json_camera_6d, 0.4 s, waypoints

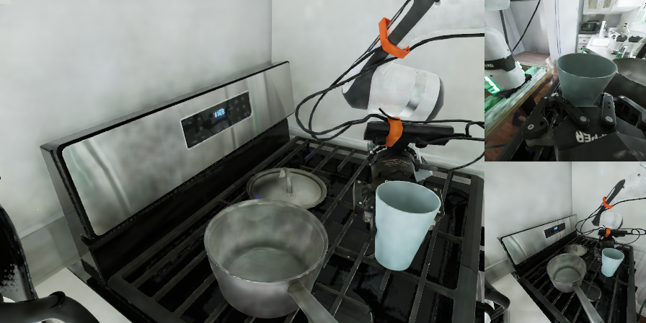R 252 119 509, -24 72 -66, -96 -9 26, 72. Camera 502, -4 -88 -47
{"arm": {"position": [0.252, 0.119, 0.509], "rotation": [-0.128, -0.693, -0.710, -0.963, -0.086, 0.257], "gripper": 0.072}}

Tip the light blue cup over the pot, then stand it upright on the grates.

{"arm": {"position": [0.259, 0.135, 0.526], "rotation": [-0.109, -0.699, -0.707, -0.970, -0.080, 0.229], "gripper": 0.033}}
